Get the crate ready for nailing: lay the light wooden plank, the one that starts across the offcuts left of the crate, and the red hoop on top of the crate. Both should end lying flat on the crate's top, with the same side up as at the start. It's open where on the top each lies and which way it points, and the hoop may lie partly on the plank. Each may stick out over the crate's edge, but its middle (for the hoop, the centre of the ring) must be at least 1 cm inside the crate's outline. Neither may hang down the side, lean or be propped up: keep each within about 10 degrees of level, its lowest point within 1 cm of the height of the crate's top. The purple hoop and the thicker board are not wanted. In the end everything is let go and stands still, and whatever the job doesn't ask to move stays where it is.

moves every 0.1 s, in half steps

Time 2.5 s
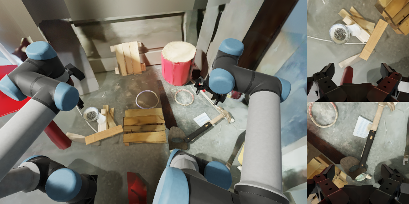C556 R565663366497600498578501437085 L413662358501600499577499436085

R501510508500500500460 L504510498500502500488
R500520517500500500460 L507518497500506500488
R501550539500500500460 L516546491500512500489
R500570554500500500468 L523564487500518500500
R502600575499500498483 L532596478500524500500
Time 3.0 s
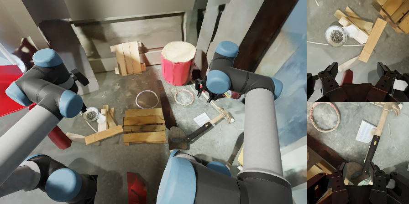C556 R566671374498600499578501437039 L416670357501600499572499430073

R503612583499500498493 L538610476501528502500
R502622590 L543624474501530502500
R501622588 L543624474501532502500
R501622588500500500500 L541624475500532500500
R500624586 L540622475498532501500
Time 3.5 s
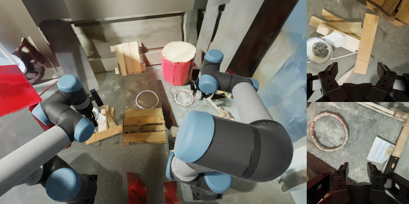C556 R567697394499600500578501437036 L425696352501600500553500415073

R501618577499500498500 L532614478498528501500
R500614569 L527604481499524503500
R502600553 L517590484501518502500
R500592543 L514580488499514503500
R500572526 L509564490498508501500
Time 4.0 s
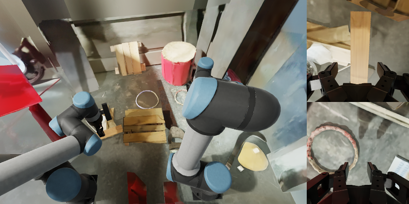C556 R567720408500600499578500437036 L431716349500600500540500408073

R499562518 L505554491
R499542507 L500536494
R498532501 L498526494
R498516494 L498512494
R498510494 L498508494
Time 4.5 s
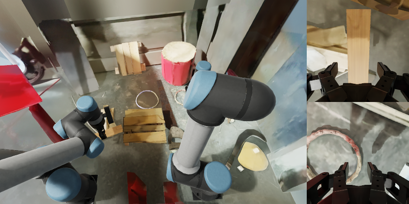C556 R568727410500600500578500437036 L431722349500600500539500408073

R498506494 L498504494
R498506494 L496506495
R498504494 L496504495
R498504494 L496504495
R498504496 L498502496
R498502496
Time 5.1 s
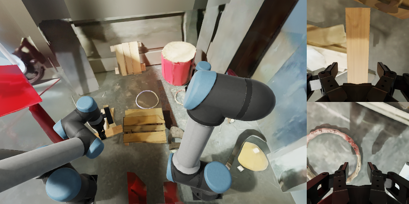C556 R567727410500600499578500437036 L431723349500600500539500408073

hold
hold
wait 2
R503510501 L500512500
R506522504 L500522500
R507530506 L500528500
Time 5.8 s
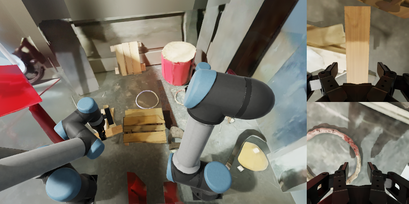C556 R568729410500600499578500437036 L431725348500600500539500408073

R509528505 L500526500
R506520504 L500518500
R507516501 L500512500
R503508501502500499464 L501504502500500500460
R503504501502500499464 L501502502500500500460
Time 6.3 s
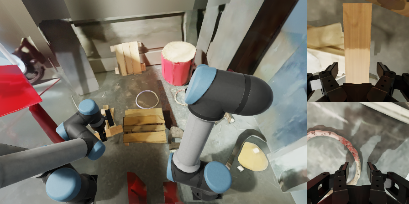C556 R569733411500600500578500437027 L431728348500600499539500408064

R503500501502500499466 L501500502500500500460
R503498501500500500481 L501498502502500499460
R503498501500500500494 L501496502502500499460
R503496501500500500494 L501496502500500500460
R500488500500500500494 L500492500500500500460
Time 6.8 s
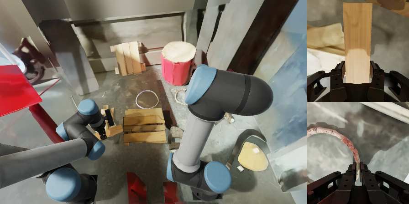C556 R569733410500600500578500437006 L431728348500600500539500408044

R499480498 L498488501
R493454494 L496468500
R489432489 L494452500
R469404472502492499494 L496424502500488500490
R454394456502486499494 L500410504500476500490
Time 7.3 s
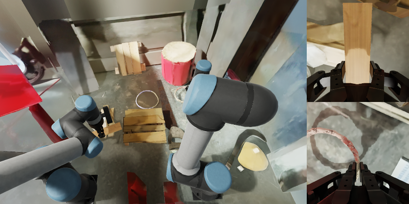C556 R565720407500600499579500439005 L430719348500600499542500409044

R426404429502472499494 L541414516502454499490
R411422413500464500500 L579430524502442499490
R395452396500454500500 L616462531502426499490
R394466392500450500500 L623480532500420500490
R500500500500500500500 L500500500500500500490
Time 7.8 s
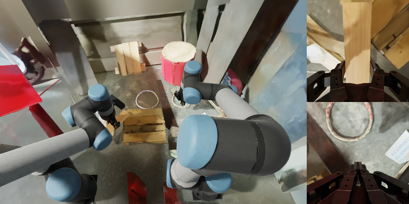C556 R547707388500600500593500462001 L447708353500600500577500436044

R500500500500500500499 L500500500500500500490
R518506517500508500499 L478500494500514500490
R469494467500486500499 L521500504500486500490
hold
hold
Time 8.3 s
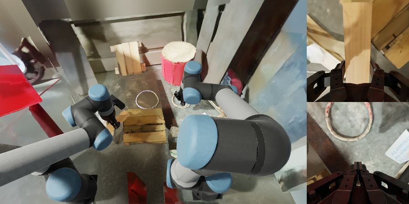C556 R547707388500600499593500462001 L447708353500600499577500436044

hold
hold
R507502512500494500535 L508498503500492500490
R515508522500488500535 L515498505500484500490
R537520550500476500534 L533498508500468500490
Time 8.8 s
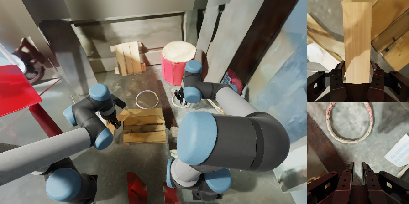C556 R549708391500600500594500467021 L449708353500600499581500441044

R555530571500470500521 L548500511502458499490
R571544590500462500508 L570500519502446499490
R575552595500460500500 L584500522502442499490
R566558583500460500500 L587500523500440500490
R555560571500464500500 L584502520500442500490
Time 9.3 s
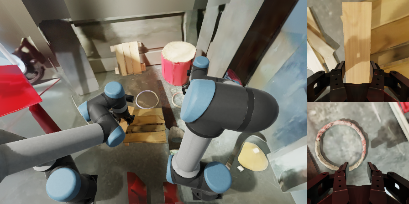C556 R563718409500600500600500495035 L464708357500600500598500480044

R535558544500474500500 L565506517500452500490
R525556531500484500500 L555512514500460500490
R512540514500494500500 L532514509500478500490
R506530509 L519514505500488500490
R501514502 L507508501
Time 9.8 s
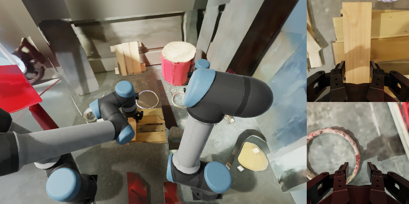C556 R567727414500600500600500505035 L473710360500600500600500502044

R500508500 L504504500
hold
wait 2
R501514502 L501510497
R502524504 L501516497
R500532506 L501522497
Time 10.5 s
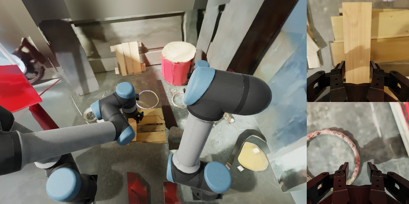C556 R567730415500600500600500505035 L473712360500600500600500503044

R500530506 L501520497500502500490
R500524504 L499518498
R501516502 L499512498
R501506502501498502464 L499508498500500500516
R500504500501498502464 L499504498500500500516
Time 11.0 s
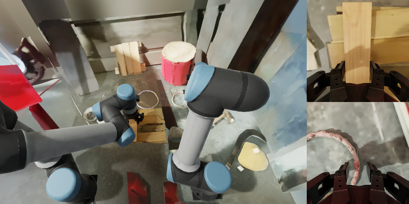C556 R567734416500600500600500505026 L474715360500600500600500502046

R500500500500500500466 L497504499500500500516
R499500498500500500482 L497502499501500502511
R499500498500500500492 L497494499
R498498501500500500492 L499482498
R498498501500500500492 L500454500500500500525
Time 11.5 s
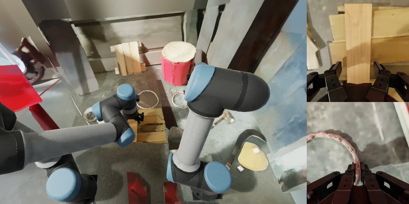C556 R567734416500600500600500505008 L473713359499600500600501502060

L498434501499500498525
R499492498 L486412502499500498524
R498486496 L474404500499500498512
R494462491 L466412501
R491442489 L466428501
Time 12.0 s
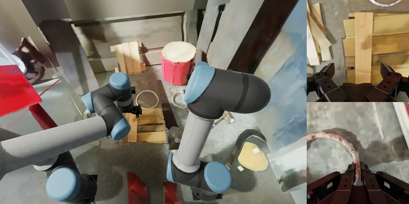C556 R567730415499600500600501505008 L469695359500600500600500502085

R478416477 L474454500
R467404466 L483466500
R445404438 L494484500
R431414420 L496490502
R414440401
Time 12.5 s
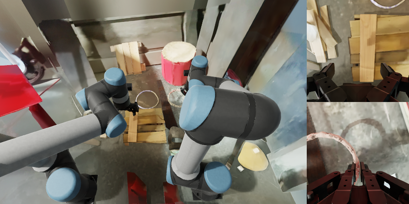C556 R556712403499600500600501505008 L466690359500600500600500502085

R411456398
R406478391
R406484391
R409496392
R413498397
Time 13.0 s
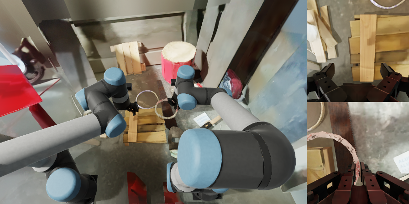C556 R538707382499600500600501505008 L466690359500600500600500502085

R424504408
R433504419
R448508437
R457510448
R475512469
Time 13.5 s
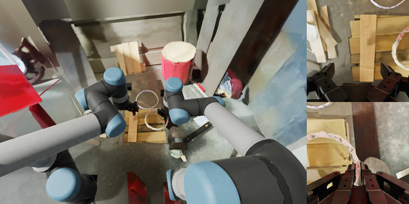C556 R523709364499600500600501505008 L466690359500600500600500502085

R484512481
R496508495
R497504497
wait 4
R500508500
R500514500
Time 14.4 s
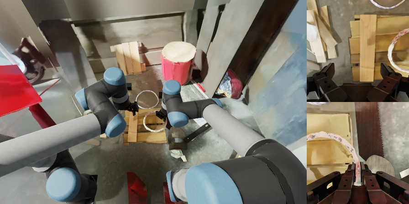C556 R521711362499600500600501505008 L466690359500600500600500502085

R500520500
R500520500
R501516497
R501510497
R501504497500500500516
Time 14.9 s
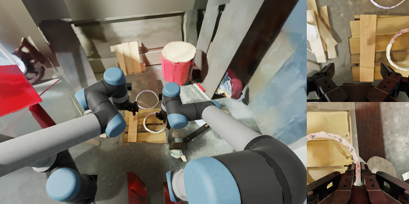C556 R521714362499600500600501505008 L466690359500600500600500502085

R500502500500500500516
R500502500500500500516
R500502500500500500506
R500492500
R500482500
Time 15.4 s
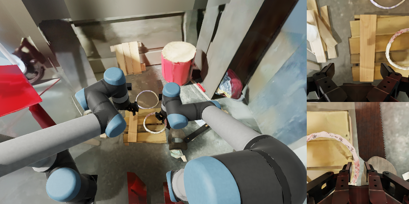C556 R521714362499600500600501505024 L466690359500600500600500502085

R502454499500500500540
R503434501500500500540
R514410503500500500540
R526404505500500500540
R535412505500500500534
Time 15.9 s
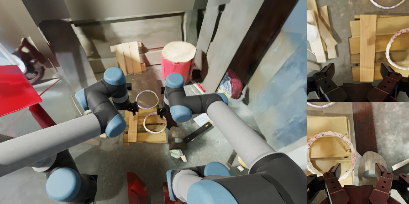C556 R524698362500600499600500505069 L466690359500600500600500502085

R535428505502500499522
R526452505502500499510
R519466503
R507484501
R504490500
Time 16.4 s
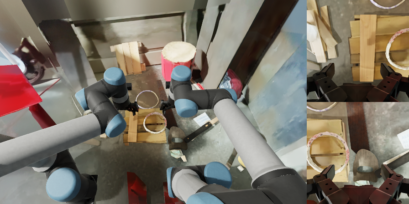C556 R529690363500600500600500505085 L466690359500600500600500502085

R501496502
R501496502
R501496502
R501496502
hold
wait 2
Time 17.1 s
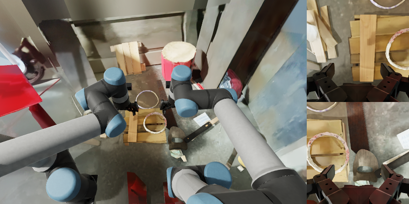C556 R529690363500600500600500505085 L466690359500600500600500502085

hold
hold
hold
hold
hold
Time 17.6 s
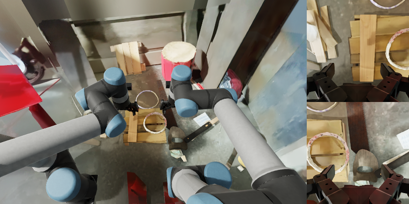C556 R529690363500600500600500505085 L466690359500600500600500502085

hold
hold
hold
hold
hold
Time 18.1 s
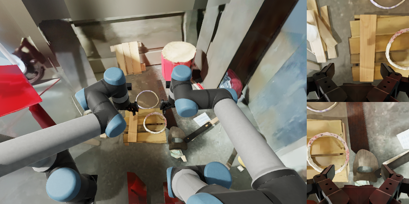C556 R529690363500600500600500505085 L466690359500600500600500502085

done
